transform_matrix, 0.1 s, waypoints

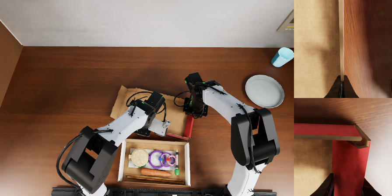R 355 -138 26, 1 0 -100, -22 -98 -1, 26. L 283 81 43, 9 3 -100, -97 24 -8, 3. Camera 42 55 868, 42 2 -91, 2 -100 -1
right matrix: 0.976 -0.218 0.006 0.355 -0.218 -0.976 0.005 -0.138 0.005 -0.006 -1.000 0.026; gripper: 0.026
left matrix: -0.236 -0.968 0.086 0.283 -0.971 0.239 0.027 0.081 -0.047 -0.077 -0.996 0.043; gripper: 0.003

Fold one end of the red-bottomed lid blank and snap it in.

right matrix: 0.977 -0.212 0.001 0.355 -0.212 -0.977 0.004 -0.139 0.001 -0.004 -1.000 0.028; gripper: 0.011
left matrix: -0.207 -0.974 0.092 0.284 -0.977 0.210 0.027 0.082 -0.046 -0.084 -0.995 0.041; gripper: 0.000
